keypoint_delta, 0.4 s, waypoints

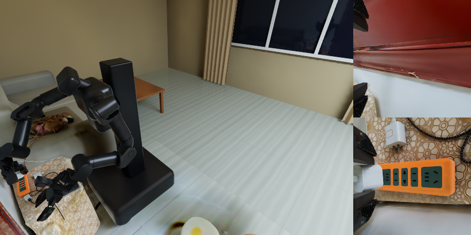R -1070 992 882, -29 89 35, -77 0 -64, 46. L -725 925 564, -65 59 -48, -60 0 80, 82. Camera 1065, 0 52 86, 100 0 0

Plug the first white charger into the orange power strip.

R500510500466501469535500528
